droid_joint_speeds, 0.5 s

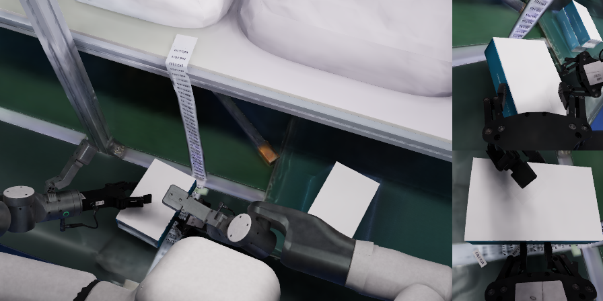R joints 68 19 -97 -111 65 40 -13, 283 182 77, 16 70 -70, 99 -8 14, 23. L joints -33 109 89 -118 -99 -12 -37, 285 290 106, 62 -66 -42, -38 -72 58, 70. Camera -62 -63 1279, 40 16 -90, 38 -93 0

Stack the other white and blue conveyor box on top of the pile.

[0.06, 0.21, 0.01, -0.15, 0.00, -0.01, 0.07, 0.66, -0.03, -0.02, -0.05, -0.10, -0.01, 0.07, 0.04, 0.00]
